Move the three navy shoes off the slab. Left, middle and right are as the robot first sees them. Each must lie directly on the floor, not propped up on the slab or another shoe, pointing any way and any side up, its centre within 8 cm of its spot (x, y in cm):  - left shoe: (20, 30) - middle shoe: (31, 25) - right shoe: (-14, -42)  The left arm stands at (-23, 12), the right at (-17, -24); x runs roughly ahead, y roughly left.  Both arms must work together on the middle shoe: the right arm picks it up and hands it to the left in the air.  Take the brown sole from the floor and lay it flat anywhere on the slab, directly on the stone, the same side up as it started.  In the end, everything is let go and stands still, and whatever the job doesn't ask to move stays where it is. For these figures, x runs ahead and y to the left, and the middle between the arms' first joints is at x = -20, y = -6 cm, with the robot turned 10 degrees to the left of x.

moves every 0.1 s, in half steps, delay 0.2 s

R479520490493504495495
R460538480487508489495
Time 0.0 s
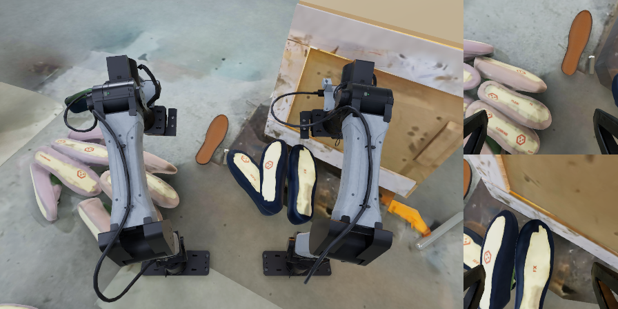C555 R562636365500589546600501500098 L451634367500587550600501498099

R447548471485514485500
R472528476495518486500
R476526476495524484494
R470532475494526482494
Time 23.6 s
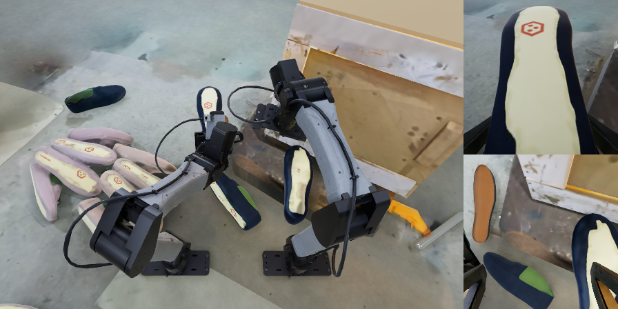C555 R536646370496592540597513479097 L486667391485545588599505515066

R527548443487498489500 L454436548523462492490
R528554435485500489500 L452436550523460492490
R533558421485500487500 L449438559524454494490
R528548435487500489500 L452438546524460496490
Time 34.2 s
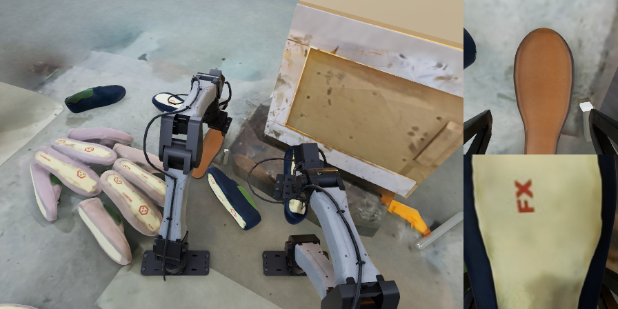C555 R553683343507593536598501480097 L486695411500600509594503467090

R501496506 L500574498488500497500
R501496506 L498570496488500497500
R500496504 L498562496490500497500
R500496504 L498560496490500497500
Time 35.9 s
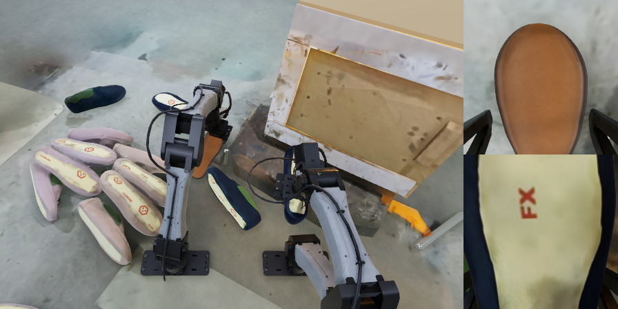C555 R553682343507593537598501481097 L486706411501600507594502466090

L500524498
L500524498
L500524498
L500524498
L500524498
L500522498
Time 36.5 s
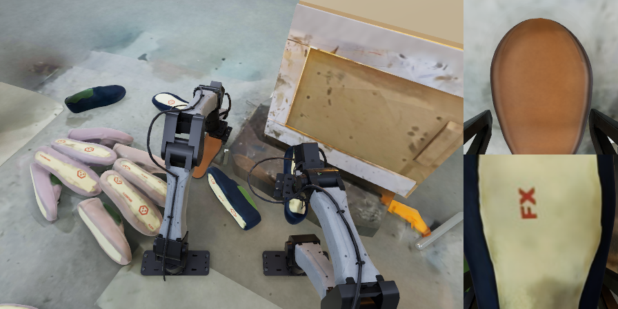C555 R553682343507593537598501481097 L486707411501600507594501466090

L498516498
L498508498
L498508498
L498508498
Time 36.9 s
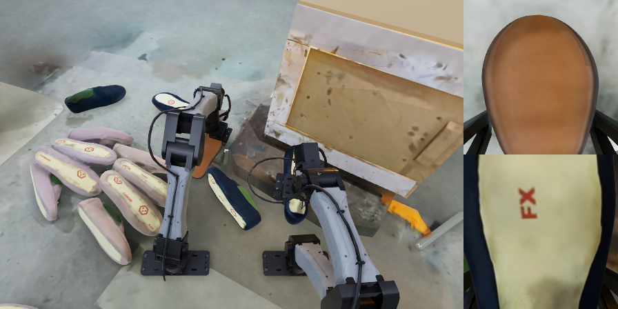C555 R553682343507593537598501481097 L486709411502600505594500466090

L498508498
L498508498
L498506498
L498506498
L498506498
L498506498
L498506498
R500500500502500500460 L498506498498498500460
R500500500502500500460 L498506498498498500460
R500502500500500500460 L500506496498500500460
R500502500500500500460 L500506496498500500460
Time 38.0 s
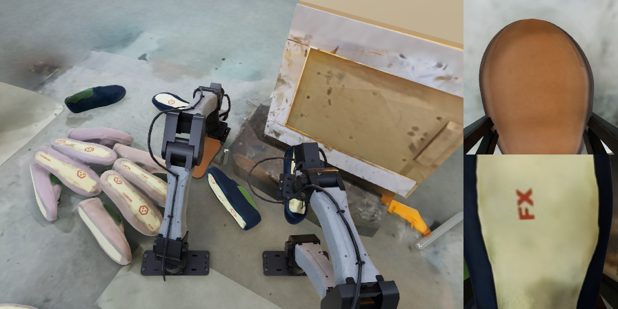C555 R553682344507593537598500481078 L486709412502600506594500466077

R500502500500500500460 L500506496496498500460
R500472502506502499490 L488492483
R501442506512502499490 L479478472
R501430508516502499490 L477474466
R511404511524508498490 L473440464
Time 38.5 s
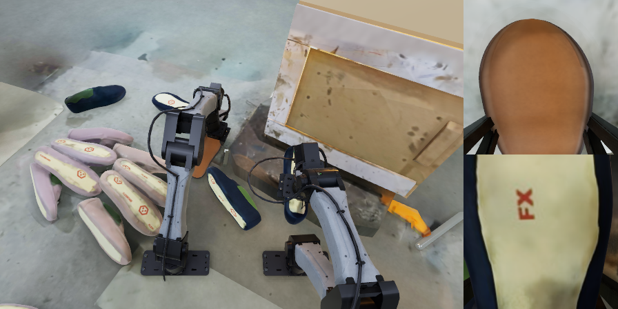C555 R553682342507594535598500481078 L486709411502600506594500466077

R521380512530516497490 L477406468
R541376488526528496490 L494380458507492493490
R560384471522540494490 L514358459517486486490
R565404462515542493490 L531362447518478482490
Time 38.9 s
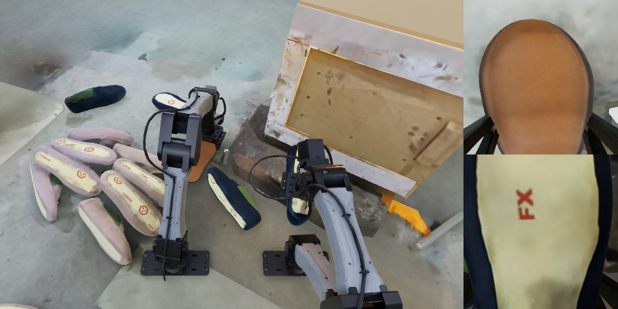C555 R555672339508593536597501476078 L481706403501600497595498468077

R563416462513538491490 L541384440516472478490
R559424465511534489490 L546408434510468477490
R542436478513520489490 L544430448508476481490
R540440476511516489490 L550428449510476481490
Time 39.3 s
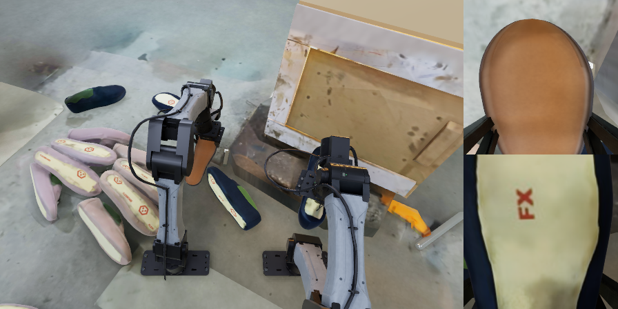C555 R564663330517593531588500453078 L483692393508600501598493480077

R543442468509518491490 L551424443510474479490
R549440459507522491490 L554416435510470477490
R534446477509510489490 L548422454512476481490
R532458475505508491490 L550428453510474481490
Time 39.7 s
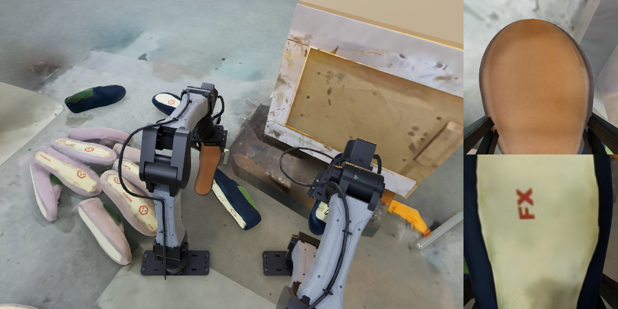C555 R572658323523593527578499438078 L488686384514599502599486491077

R535468469503512494490 L555434445508470481490
R543470460502516496490 L558432435508468481490
R546480458500514496490 L568430436508464481490
R547492460500512498490 L571432439507460483490
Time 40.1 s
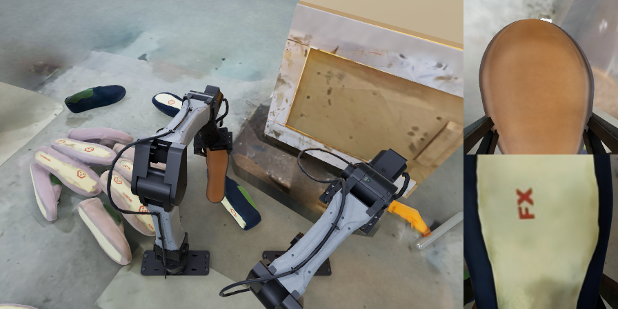C555 R578657315526594520567498426078 L494681375520598506598480503077

R541498466500508496490 L565444446505462486490
R541514468498506498490 L566454454503462490490
R541530466498508502490 L565458460503460494490
R541544462497512508490 L567460462504460496490
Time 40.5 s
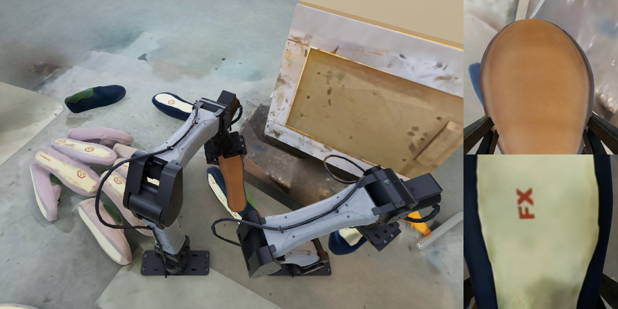C555 R585658306527595514556496417078 L505676367523597509595476518077

R539550462497512510490 L568462470506458497490
R537552463497512508490 L570464480506458499490
R535554461495514510490 L573466489506458501490
R525536470495510507490 L558470497506466501490
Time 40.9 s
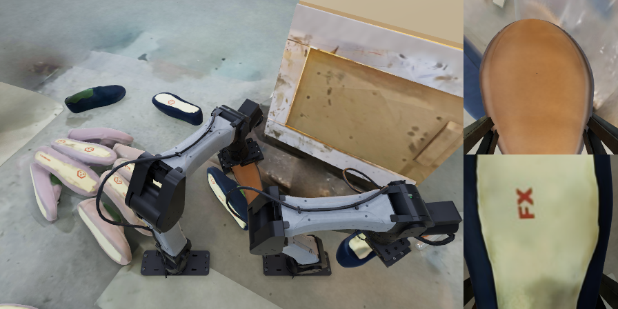C555 R592669298519598508546498411078 L516676359520598509592478533077

R525540470494512505490 L560478497505466506490
R527546467494514505490 L570480498503464508490
R531556461493516507490 L586482500503462508490
R520538472495512507490 L562480500504470504490
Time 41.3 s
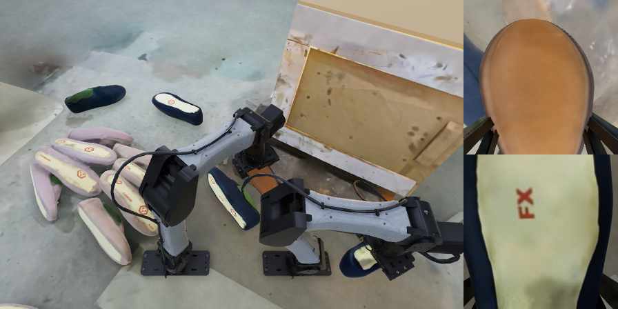C555 R597678293515599505539498408078 L527677358513599509588485546077

R511536483494506505490 L562478502504468504490
R507538491 L570478500505468506490
R507550493498504500490 L590484498503466508490
R502536496 L570484498504474504490
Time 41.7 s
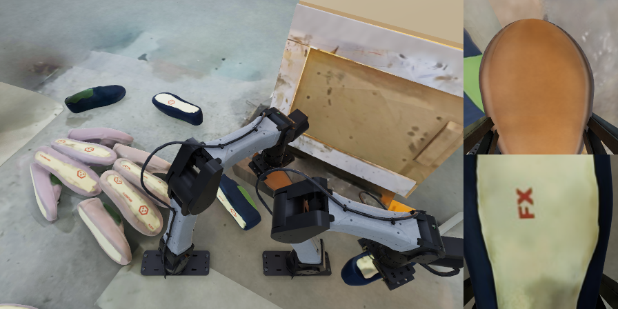C555 R599686290511599502535498406078 L537680358505600507581492558077

R494534497499502506490 L568484498504472504490
R488534497499502508490 L572480498505470506490
R486540497499502510490 L588486496505468506490
R486528497499502508490 L570490494506476501490
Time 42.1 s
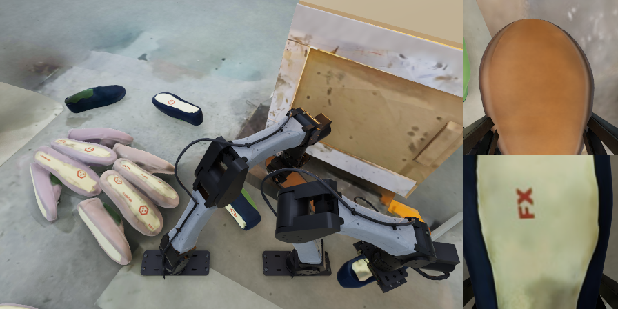C555 R598694289507600502535499406078 L548682358496600503574501568077

R496510498 L548500496508480497490
R500504498 L528500497508486497490
R500504498 L522500496508490497490
R500504498 L524502494508492497490
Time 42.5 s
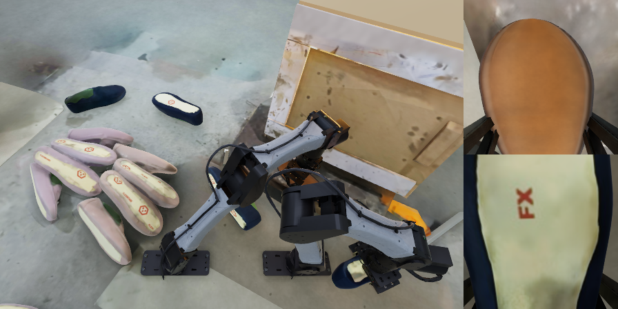C555 R596697290504600502535501406078 L556687358492600500566505575077

R500504498 L519496492508494497490
R500504498 L515496491508496497490
R500504498 L511496491506498497490
R500504498 L505498490
